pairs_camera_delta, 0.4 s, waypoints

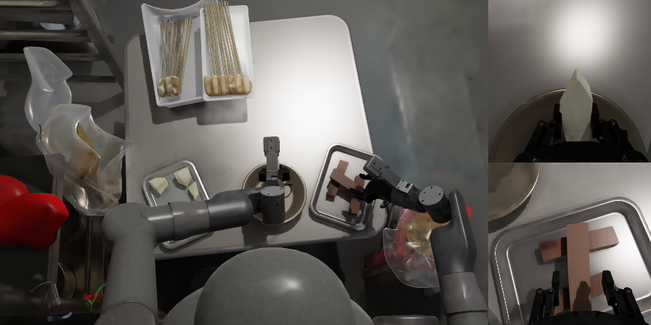R 335 63 1290, -52 -16 84, 60 -77 22, 45. L 90 19 1322, 8 -34 94, 99 -4 -10, 28. Camera 1347, -1 -30 -95

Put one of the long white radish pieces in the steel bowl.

R: position x=-18 y=+0 z=+42 rotation rx=+0.0 ry=-0.3 rz=+0.2 grip=-1 | L: position x=+0 y=+14 z=+27 rotation rx=-0.5 ry=+0.0 rz=+0.1 grip=-7
